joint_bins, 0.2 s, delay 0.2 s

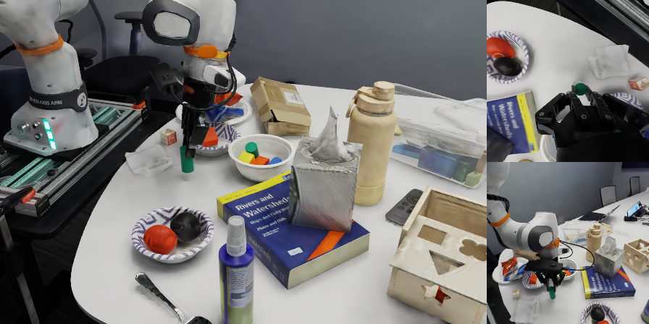R joints -4 1 6 -160 -20 150 -16, 322 -12 77, -18 -18 -97, -58 81 -4, 29. Camera 689 -820 577, -24 82 -52, 96 28 0

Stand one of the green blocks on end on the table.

127 132 128 129 129 130 126 1
